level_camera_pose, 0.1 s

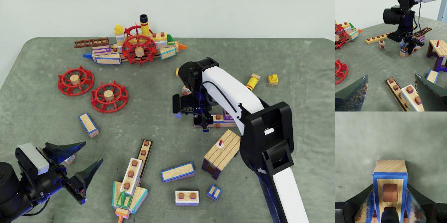R 121 701 448, 15 99 -1, 0 1 100, 31. L -175 513 240, 64 27 72, 75 0 -67, 59. Camera 715, 0 82 57, 100 0 0
R530675362515599499500501600031 L456628310564527572575500433059

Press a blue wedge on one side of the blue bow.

R529669363512599500497500600000 L455627314560538571579488439060
